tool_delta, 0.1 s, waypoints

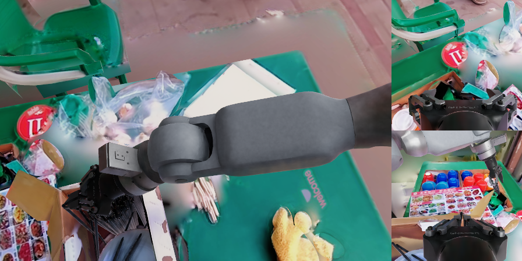R -250 689 205, -77 63 -10, -15 -3 99, 6. L -566 862 381, 19 81 55, 96 -3 -28, 102. Camera 1020, 0 88 47, 100 0 0

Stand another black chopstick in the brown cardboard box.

R472505525499497502496 L500500500500500500501
